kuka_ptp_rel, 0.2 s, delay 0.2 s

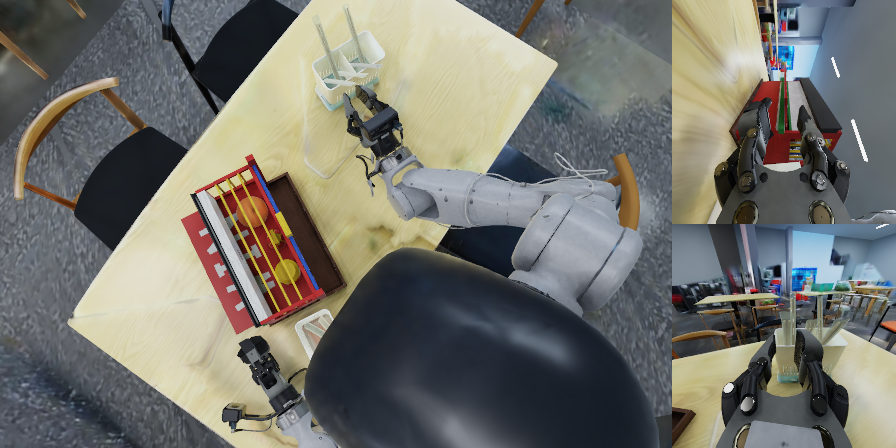R joints -95 -55 65 -89 -40 35 -48, 433 -376 165, 92 -33 20, -33 -94 -2, 26. L joints 120 -95 -90 -91 4 -39 -18, 299 155 98, 95 -30 -1, 1 0 100, 33. Camera 196 -3 1179, 10 -13 -99, -80 -60 0

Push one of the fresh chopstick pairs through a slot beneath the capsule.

R: PTP_REL {A1 0.82, A2 -0.01, A3 -0.07, A4 0.50, A5 -0.02, A6 -0.18, A7 0.46}
R: GRIP(25.4)
L: GRIP(32.6)
